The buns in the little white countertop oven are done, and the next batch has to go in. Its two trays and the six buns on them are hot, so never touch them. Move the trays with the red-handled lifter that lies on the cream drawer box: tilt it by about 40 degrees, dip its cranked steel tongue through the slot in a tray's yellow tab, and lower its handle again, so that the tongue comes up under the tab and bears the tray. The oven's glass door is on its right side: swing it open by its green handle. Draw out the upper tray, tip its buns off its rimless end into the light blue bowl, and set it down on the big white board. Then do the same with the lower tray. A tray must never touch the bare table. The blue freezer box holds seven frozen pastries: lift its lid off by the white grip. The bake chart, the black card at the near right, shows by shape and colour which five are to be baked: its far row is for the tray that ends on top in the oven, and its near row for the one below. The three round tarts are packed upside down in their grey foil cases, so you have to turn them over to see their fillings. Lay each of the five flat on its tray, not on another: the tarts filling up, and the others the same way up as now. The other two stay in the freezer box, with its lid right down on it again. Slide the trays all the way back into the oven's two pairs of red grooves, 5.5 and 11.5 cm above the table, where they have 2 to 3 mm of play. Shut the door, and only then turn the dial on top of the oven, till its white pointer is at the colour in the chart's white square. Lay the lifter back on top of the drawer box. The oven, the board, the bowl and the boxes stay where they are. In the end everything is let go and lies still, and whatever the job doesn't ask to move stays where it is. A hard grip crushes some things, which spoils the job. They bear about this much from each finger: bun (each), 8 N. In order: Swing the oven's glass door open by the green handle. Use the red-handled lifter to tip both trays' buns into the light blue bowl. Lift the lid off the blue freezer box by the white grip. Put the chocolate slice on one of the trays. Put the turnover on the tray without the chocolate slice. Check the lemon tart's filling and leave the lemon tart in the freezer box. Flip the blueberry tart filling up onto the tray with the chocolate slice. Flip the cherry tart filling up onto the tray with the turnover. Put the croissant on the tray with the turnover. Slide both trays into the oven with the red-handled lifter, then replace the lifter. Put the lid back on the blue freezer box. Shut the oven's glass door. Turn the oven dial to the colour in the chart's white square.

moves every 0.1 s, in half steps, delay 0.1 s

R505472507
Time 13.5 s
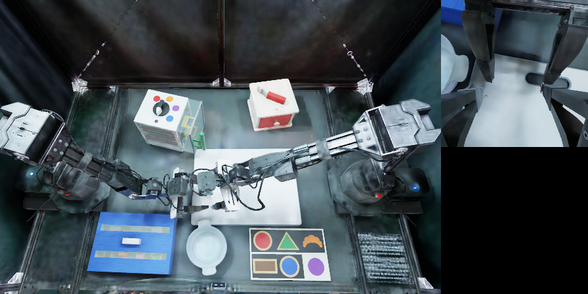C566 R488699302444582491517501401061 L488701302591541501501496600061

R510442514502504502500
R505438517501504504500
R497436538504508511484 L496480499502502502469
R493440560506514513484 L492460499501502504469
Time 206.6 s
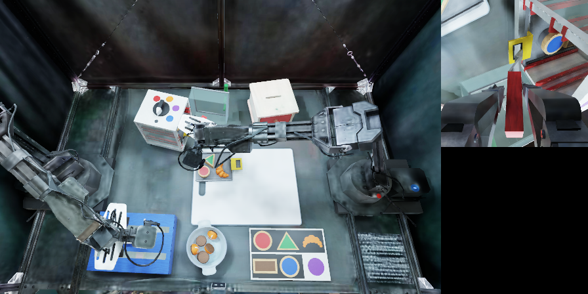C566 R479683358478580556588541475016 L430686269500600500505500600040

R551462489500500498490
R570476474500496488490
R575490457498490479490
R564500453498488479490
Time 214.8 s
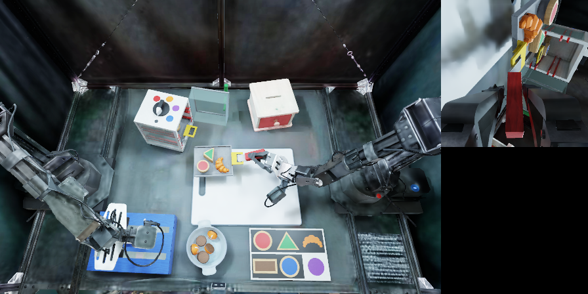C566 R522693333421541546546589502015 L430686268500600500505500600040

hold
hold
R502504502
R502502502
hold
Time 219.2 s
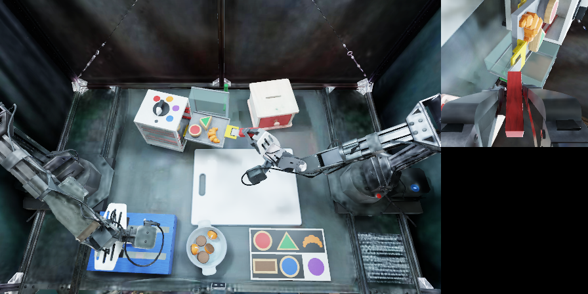C566 R516677348438541567545588487016 L430686268500600500505500600040

R489504506
R489502506
R493504505
R498506502
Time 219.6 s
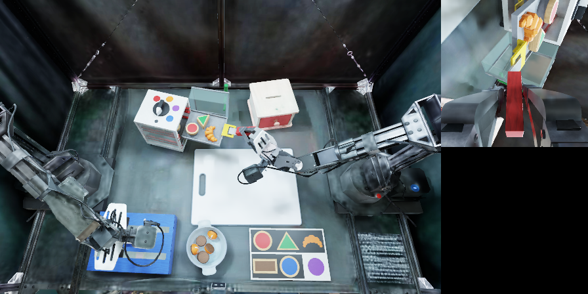C566 R514677348438541567544589487016 L430686268500600500505500600040

R502504502
hold
R502504502
R502504502
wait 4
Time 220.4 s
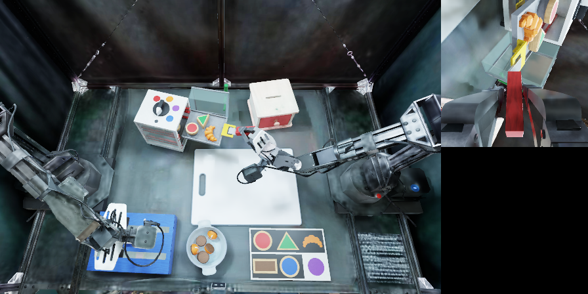C566 R514678349439541567545588487016 L430686268500600500505500600040

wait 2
R494502499
R491502502
R485498505
R482496507
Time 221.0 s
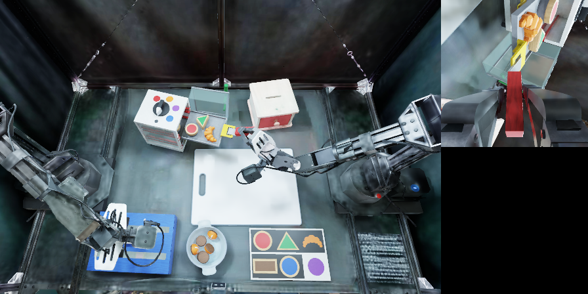C566 R513678349439542567546588487016 L430686268500600500505500600040

R483496505
R483496503
R483494505
R485494505
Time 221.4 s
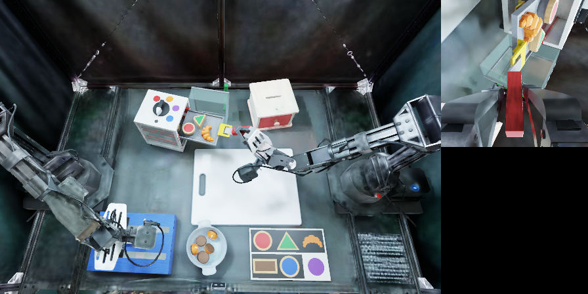C566 R510678350439542567546588487016 L430686268500600500505500600040

R489494504
R493496503
R496498499
R496494499
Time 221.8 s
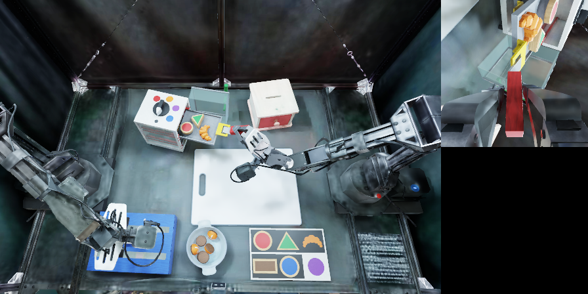C566 R509678350439542567546588487015 L430686268500600500505500600040

R496494499
R498496500
R498496502
hold
R498496502
hold
hold
hold
hold
hold
R498496500
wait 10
R487500504498502500490
R474504507
R459504513
R448504515
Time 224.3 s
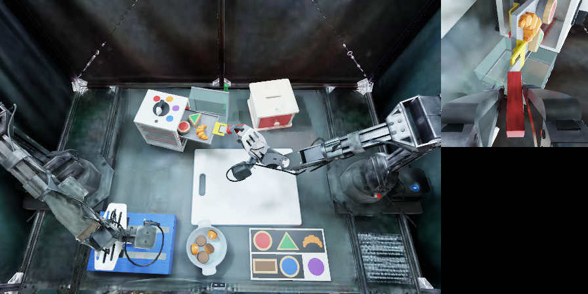C566 R505678351439542568545588486015 L430686268500600500505500600040

R444504516
R444504516501500496490
R446504514499500494490
R447504512499498494490
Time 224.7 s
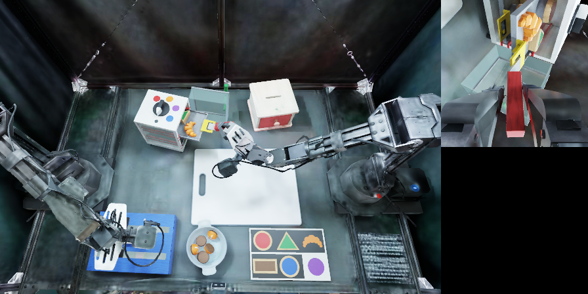C566 R495678354440542568546588486015 L430686268500600500505500600040

R451502513498498491490
R455504514498498489490
R459502513498498491490
R463506511496498491490
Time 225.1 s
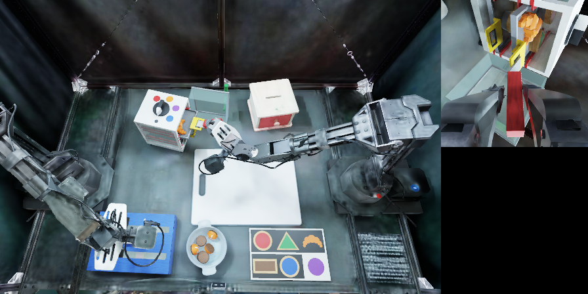C566 R486678357442545567549586485015 L430686268500600500505500600040

R470504509496498491490
R477502506497498493490
R483502503497498493490
R483504503499498494490
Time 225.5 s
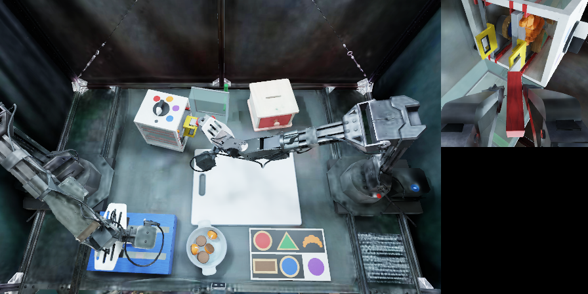C566 R481678358443548567553584484016 L430686268500600500505500600040

R488502500
R494500499
hold
hold
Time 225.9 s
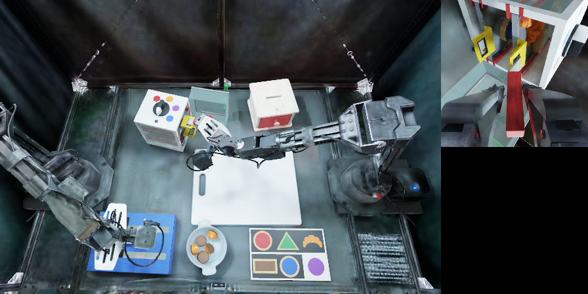C566 R480678359444549567553583484016 L430686268500600500505500600040

hold
hold
hold
hold
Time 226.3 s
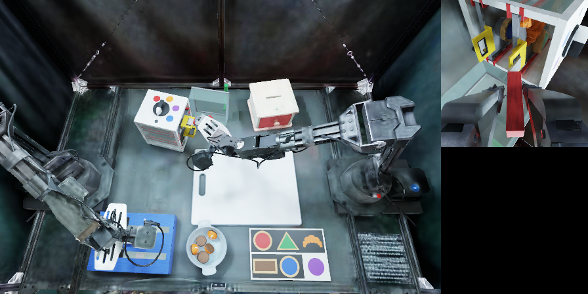C566 R480678359444549566554583484016 L430686268500600500505500600040

R502502498
R502504498
R502500498498500491490
R500496498495500485490
R500494500492502480490
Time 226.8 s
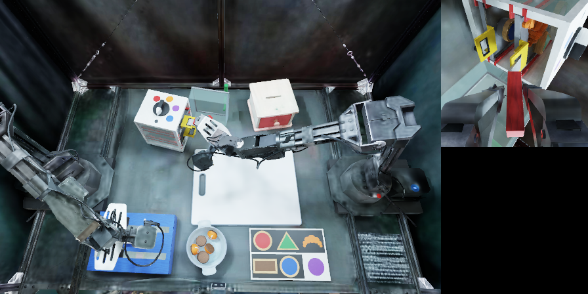C566 R480678358445553565559580485016 L430686268500600500505500600040

R500492502492502480490
R499494504492504480490
R499496504492504480490
R497496504490504478490
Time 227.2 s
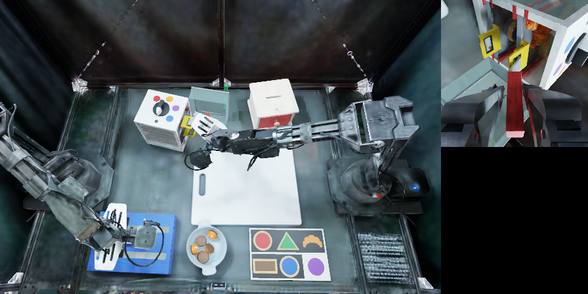C566 R479676358453562563569571482015 L430686268500600500505500600040

R497498504490504478490
R497498504492504480490
R497498504492504480490
R497500504492502478490
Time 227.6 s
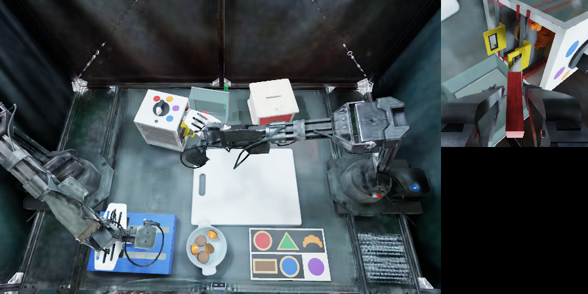C566 R478675358462570560577560479015 L430686268500600500505500600040

R495496503492502478490
R495498503492502478490
R496498501492502478490
R497496504493502480490
